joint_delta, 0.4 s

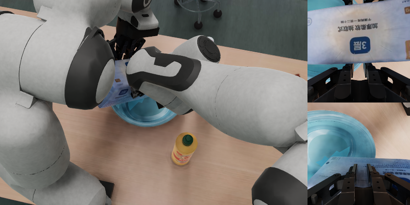R joints 25 0 23 -146 63 154 90, 321 139 169, -5 51 -86, -59 68 44, 20. L joints -18 11 11 -124 2 103 83, 410 214 175, -52 13 -85, -58 67 46, 20. Camera -59 11 1061, 37 8 -92, 21 -98 0

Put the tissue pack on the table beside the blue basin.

R505494529582244497698500 L566396550475474497566500
